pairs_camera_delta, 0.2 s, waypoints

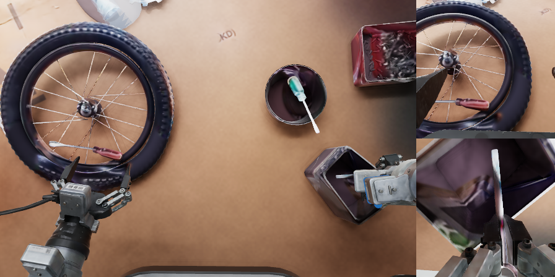R 379 83 698, 15 5 99, -13 -99 7, 8. L -208 45 615, 11 -75 65, 99 15 1, 101. Camera 847, 0 -9 -100

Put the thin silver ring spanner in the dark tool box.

R: position x=-14 y=+8 z=+26 rotation rx=-0.2 ry=+1.9 rz=-0.3 grip=-8
